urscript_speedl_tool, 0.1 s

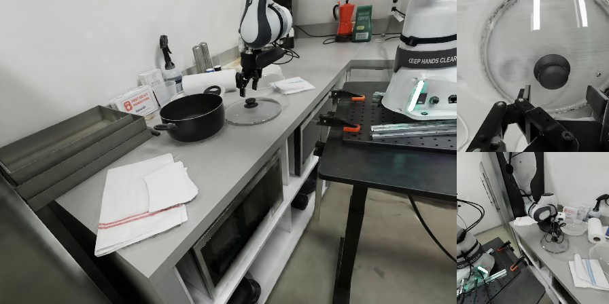R 23 353 958, -15 98 13, -66 0 -75, 75. Camera 439, -9 54 84, 99 17 0

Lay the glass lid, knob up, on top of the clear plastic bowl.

speedl(in_tool([0.015, -0.001, 0.070, 0.00, 0.00, 0.00]), a=5)
rq_move(38)
